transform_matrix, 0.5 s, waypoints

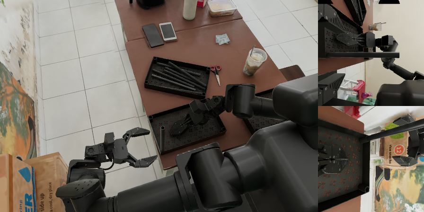R 314 202 21, -3 76 -65, 100 5 1, 0. L 247 304 116, 1 -98 -22, -100 0 -1, 100. Camera -78 385 987, 48 -14 -86, -29 -96 0
right matrix: -0.041 0.999 -0.030 0.314 0.653 0.049 0.755 0.202 0.756 0.012 -0.655 0.021; gripper: 0.000
left matrix: -0.013 -1.000 0.006 0.247 -0.216 -0.003 -0.976 0.304 0.976 -0.014 -0.216 0.116; gripper: 0.100

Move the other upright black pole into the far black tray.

right matrix: -0.031 0.999 -0.032 0.313 0.666 0.045 0.744 0.199 0.745 0.002 -0.667 0.015
left matrix: 0.003 -1.000 0.009 0.241 -0.206 -0.010 -0.978 0.304 0.978 0.001 -0.207 0.116
